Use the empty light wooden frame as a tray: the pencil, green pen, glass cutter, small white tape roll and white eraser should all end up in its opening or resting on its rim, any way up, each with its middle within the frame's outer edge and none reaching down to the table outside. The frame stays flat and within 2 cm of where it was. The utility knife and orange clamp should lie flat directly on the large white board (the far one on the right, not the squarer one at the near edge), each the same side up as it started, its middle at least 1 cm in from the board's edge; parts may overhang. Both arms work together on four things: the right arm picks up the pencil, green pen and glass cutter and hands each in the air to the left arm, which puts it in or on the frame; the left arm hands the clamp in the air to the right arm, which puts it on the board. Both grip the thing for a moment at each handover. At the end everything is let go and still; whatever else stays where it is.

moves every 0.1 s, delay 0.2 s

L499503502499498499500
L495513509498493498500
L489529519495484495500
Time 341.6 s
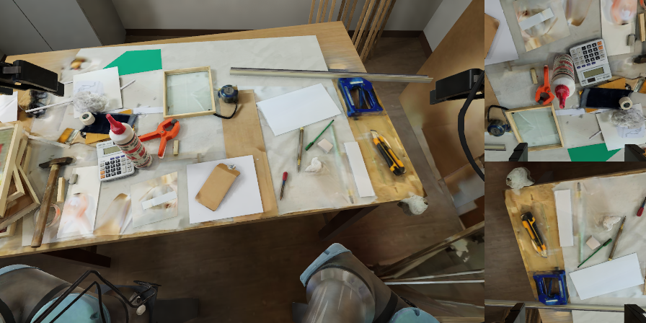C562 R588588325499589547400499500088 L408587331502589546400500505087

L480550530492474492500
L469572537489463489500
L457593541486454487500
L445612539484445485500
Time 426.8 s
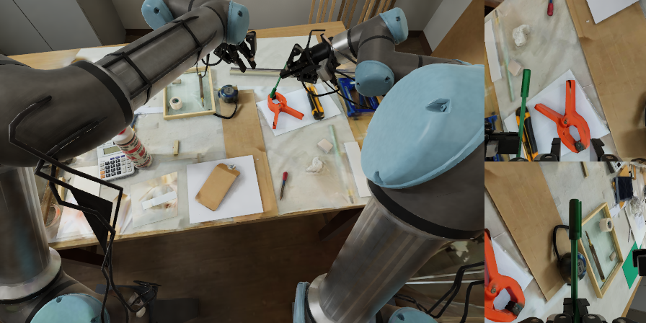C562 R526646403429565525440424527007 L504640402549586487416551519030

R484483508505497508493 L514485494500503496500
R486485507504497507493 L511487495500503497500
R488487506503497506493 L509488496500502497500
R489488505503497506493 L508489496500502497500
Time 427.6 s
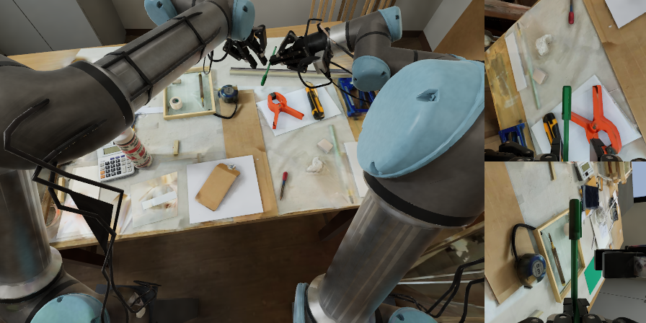C562 R518638408419552525450415516007 L511634398554582483421557523030

R495492501500500501493 L501496499
R495493501 L501497500
R495493501
R496493501
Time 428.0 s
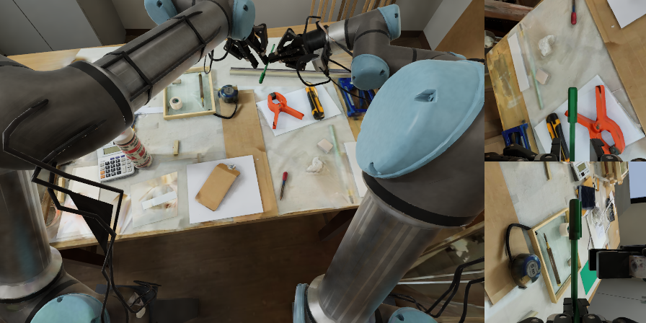C562 R516636408418551525451414516007 L511633398555582483422558523030

R496493501
R496493501501499501493
R497493501
R497493501
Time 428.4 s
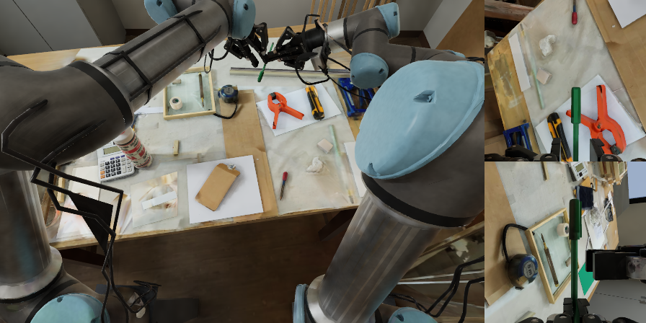C562 R515635408418551525451414516007 L512632398555582483422558524030

R497494501
R497495500
R497495500
R497495500
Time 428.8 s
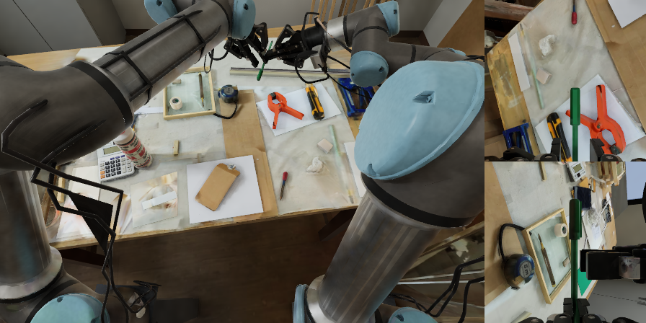C562 R515634409417551525452414515007 L512632398555582483422558524030

R498495500
R498494501
R498494501
R498494501
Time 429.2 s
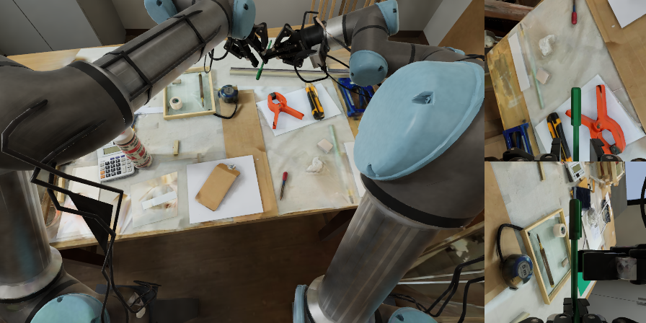C562 R514634409417550525452414515007 L511633398555582483422558524030

R498494500
R498495500
R499496500
R499497500
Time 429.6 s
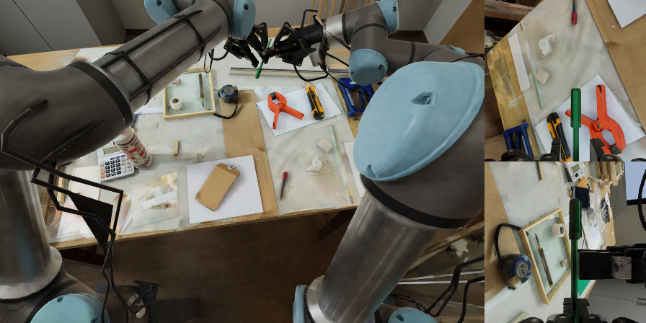C562 R514633409417550525452414515007 L511633398555582483422558524030

R499497500
R499498500
R500498500
hold
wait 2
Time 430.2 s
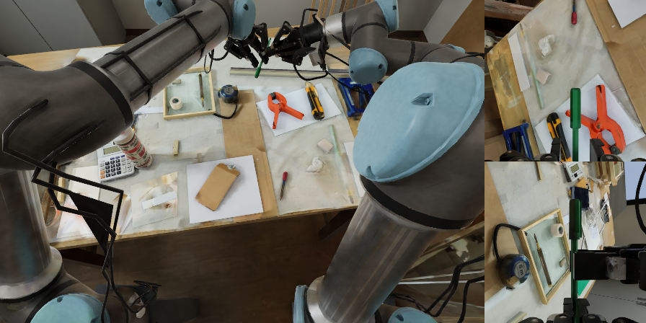C562 R513632409417550525452414515007 L512633398555582483422558524030

hold
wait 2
L500500500500500500470
L500500500500500500470
L500500500500500500470
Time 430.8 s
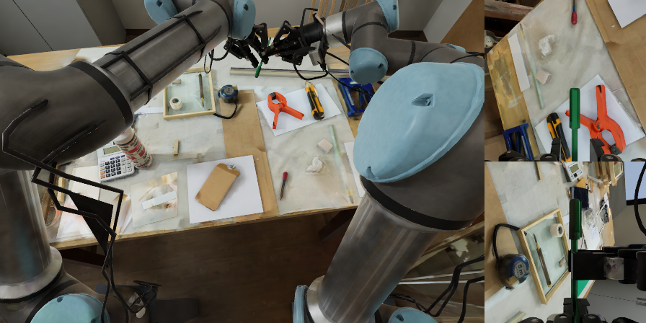C562 R513632409417550525452414515007 L512633398555582483422558524030

hold
L500500500500500500485
L500500500500500500492
L500500500500500500492
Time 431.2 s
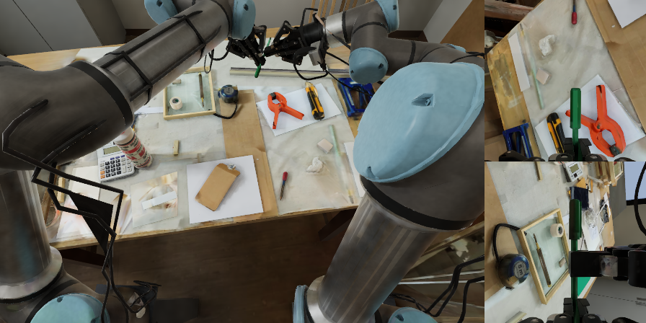C562 R513632409417550525452414515007 L512633398555582483422558524008

L499500500500500500492
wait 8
R501500499500500500523
R501499499500500500523
R518484495500500500523
R534468490500500500523
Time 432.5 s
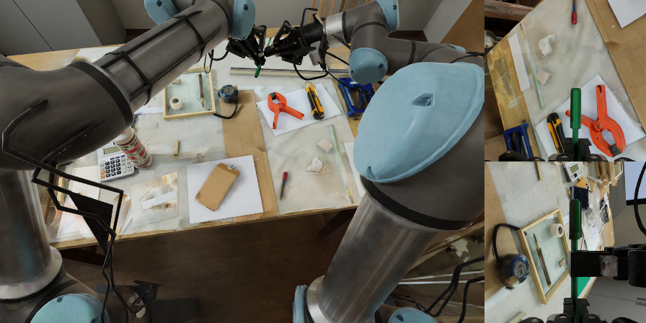C562 R513632409417550525452414515007 L511633398555582483422558524008

R532469490500500500514
R525474492
R514483495
R507491497
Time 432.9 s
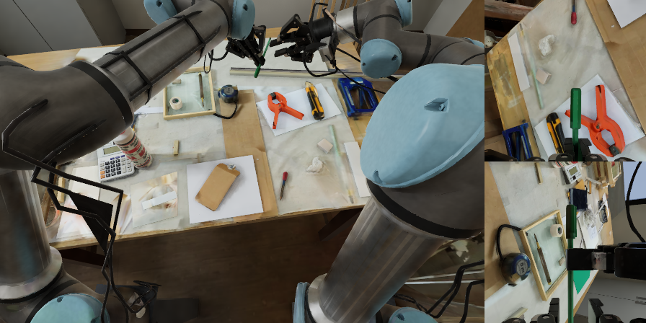C562 R519627407417550525452414515030 L511633398555582483422558524008

R503495498
R501497499
hold
hold
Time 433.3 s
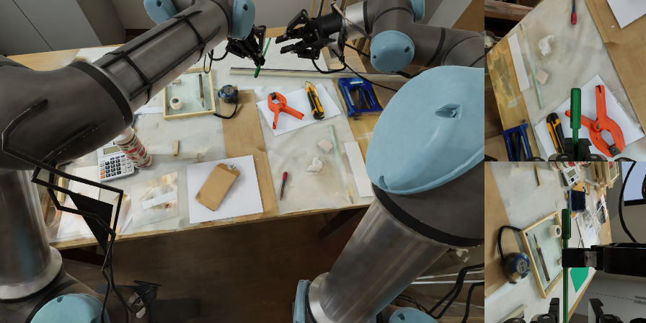C562 R522624406417550525452414515030 L511633398555582483422558523008

R498501501
R498501501
R498501501
R498502500
R499502500
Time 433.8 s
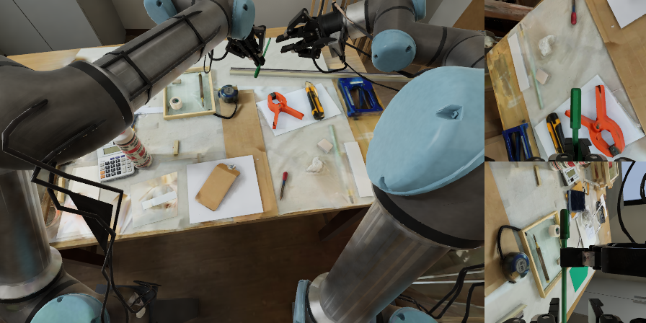C562 R522623406417550525452414515030 L511633398555582483422558523008

R500502500
hold
hold
hold
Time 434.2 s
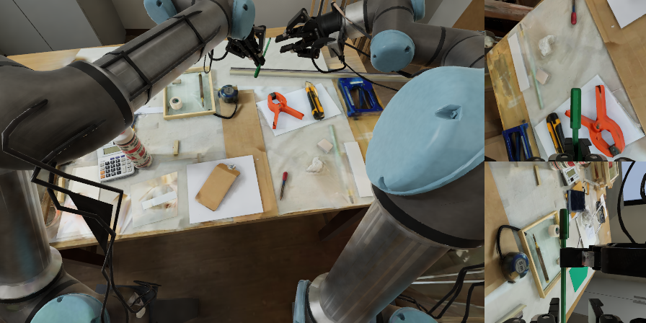C562 R522624406417550525452414515030 L511633398555582483422558523008

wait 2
L493509504500498503492
L474531514500494509492
L444561528501487519492
L409592542501480529492
L419582536501482525492
L396595540501479531492
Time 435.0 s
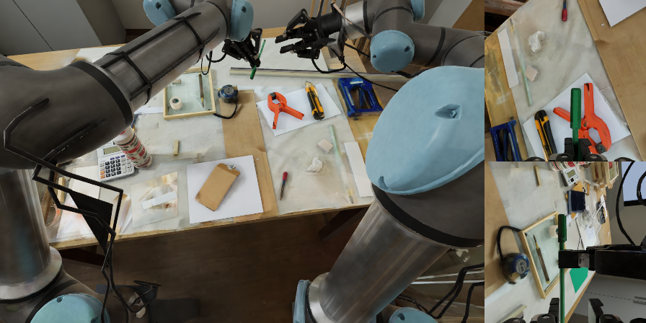C562 R522624406417550525452414515030 L506639401550585486417552520008

L420571528501484523492
L400580529501481528492
L388583527502479530492
L407566521501483525492
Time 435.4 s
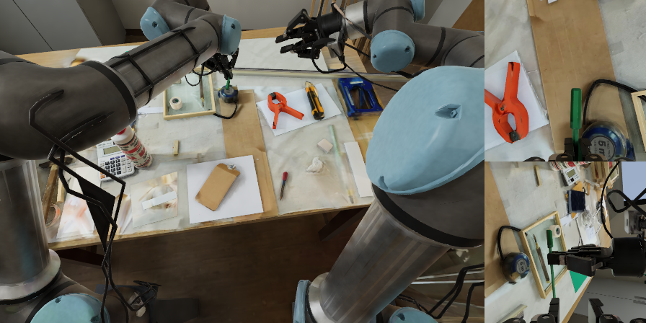C562 R522624406417550525452414515030 L484659410530595494405531506008

L407562518502483524492
L426548512501487519492
L447534508501491514492
L466522504501494509492
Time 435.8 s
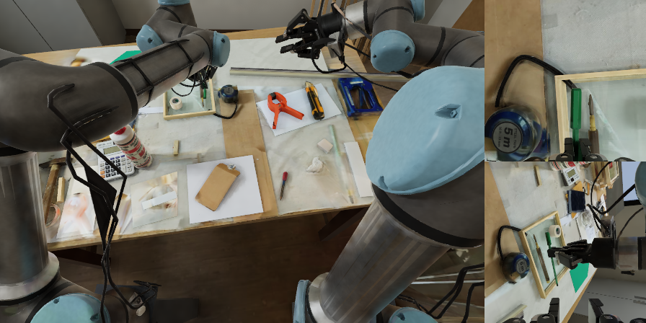C562 R522624406417550525452414515030 L461676416510600499401510492008

L481513502500497505492
L490508500500498502492
L495506500
L497505499
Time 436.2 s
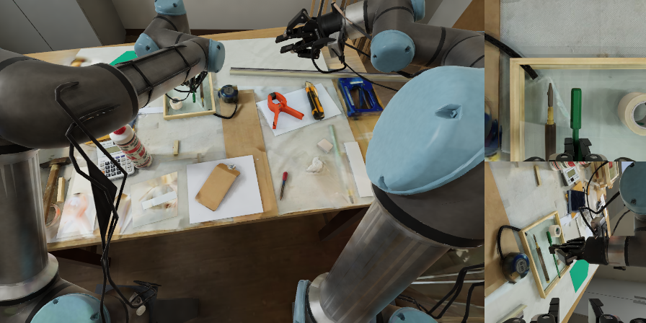C562 R522624406417550525452414515030 L451681418501600500401501486008

L498504500
L499503500
hold
hold
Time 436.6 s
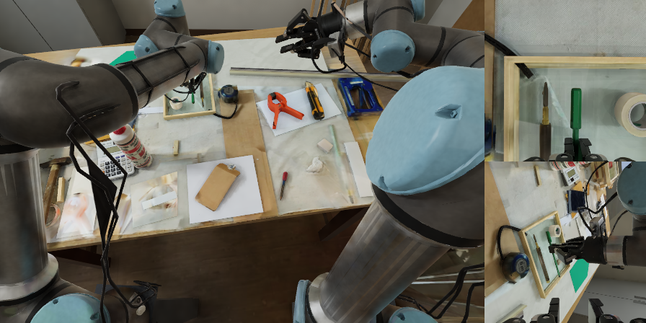C562 R522624406417550525452414515030 L450682418500600500401500485008

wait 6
R498504497
R494516489498499496500
R488532475495498490500
R483552459492497483500
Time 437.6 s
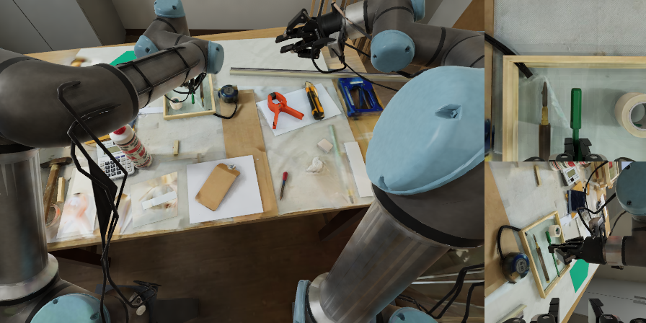C562 R522624406417550525452414515030 L450683418500600500401500485008

R480570441489497477500
R481585425487496470500
R486594410486496465500
R492574427490496472500
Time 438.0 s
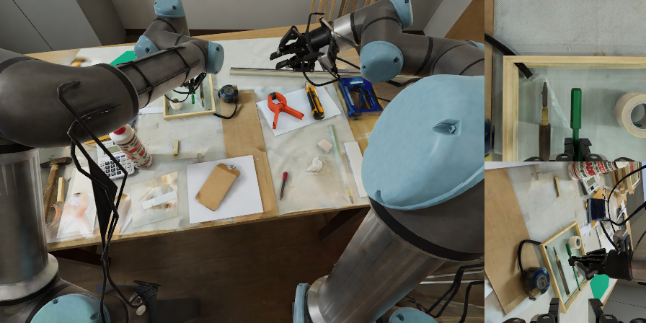C562 R518635398423561520442421519030 L450683418500600500401500485008

R499575420490496469500
R507574414491496467500
R516577404491496462500
R524575398492496460500
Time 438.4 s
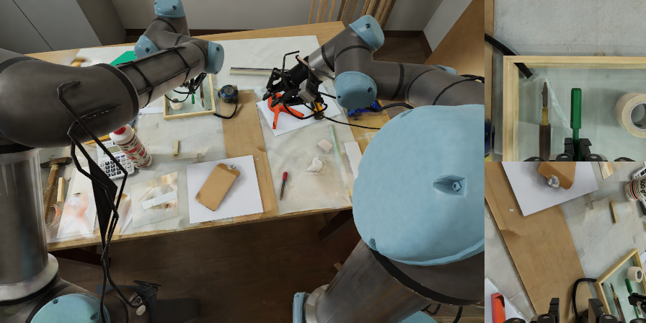C562 R515657376444582509421444524030 L450683418500600500401500485008

R532567399494496459500
R537556406496496461500
R537544418498497465500
R534532433499497471500
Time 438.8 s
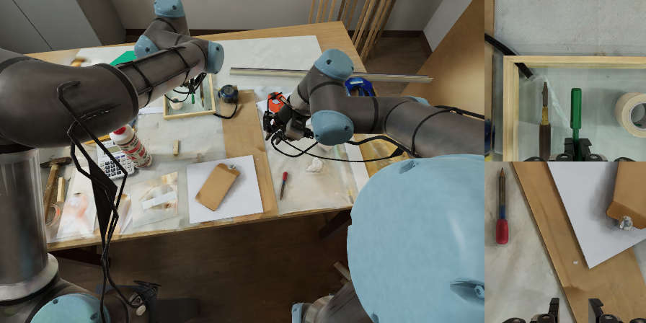C562 R520673355470595502408471524030 L450683418500600500401500485008

R527522451500498479500
R518513469500499487500
R511507482500499492500
R505504491500499496500
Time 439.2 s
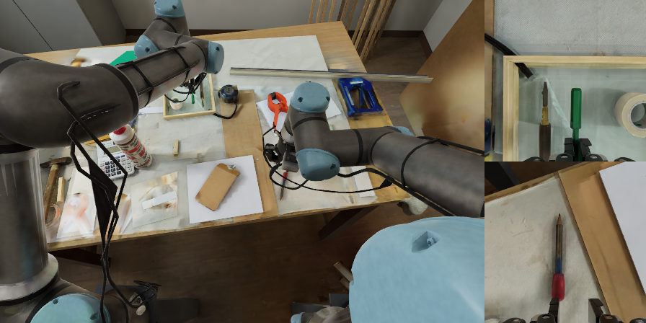C562 R528682338495600500403495522030 L450683418500600500401500485008

R502502496
R501501498
hold
hold
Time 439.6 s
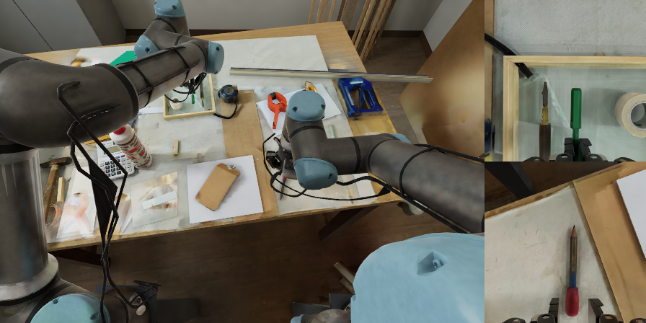C562 R529683334500600499402500521030 L450683418500600500401500485008

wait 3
R500502500 L500502500
R500504501500501500500 L500503500
R500506501 L500505500
R500508501 L500506499
R500508500 L500507499
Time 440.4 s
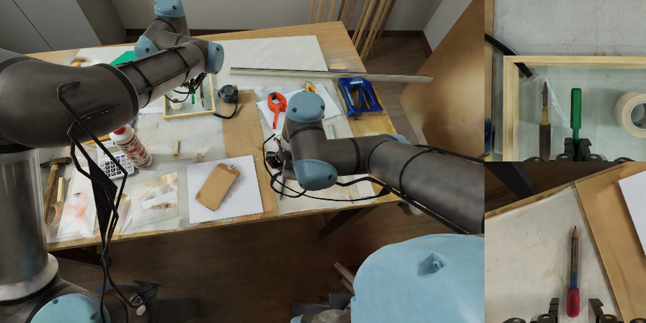C562 R530684334500600500402500521030 L450683418500600500401500485008

R500508500 L500508499
R500508500 L500508499
R500507500500501500500 L500508500
R500507500 L500507500
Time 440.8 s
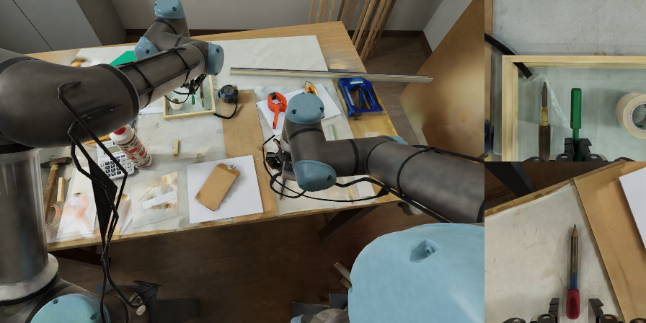C562 R530685335500600500402500522030 L450684418500600500401500485008

R500506500 L500507500
R500506500 L500506499
R500505500 L500506499
R500505500 L500506499
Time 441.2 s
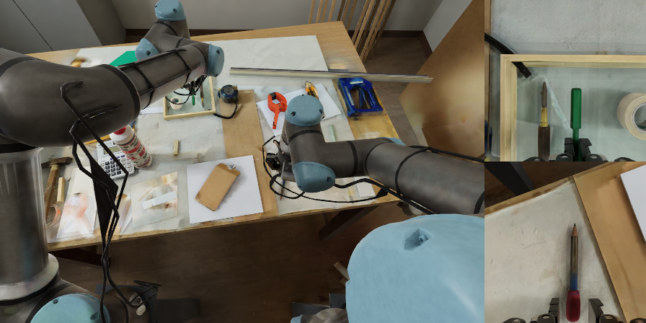C562 R530687335500600500402500522030 L450685418500600500401500485008

R500505500 L500506499
R500505500 L500506500
R500505500500501500500 L500506500
R500505500 L500506500
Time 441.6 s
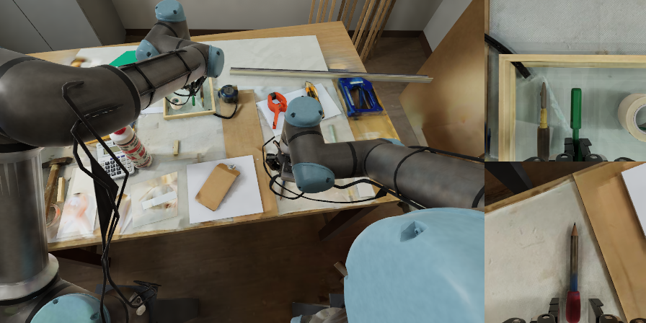C562 R530688335500600500403500522030 L450686418500600500401500485008

R500505500 L500506500
R500505500 L500506499
R500504500 L500505499
R500503500 L500504499
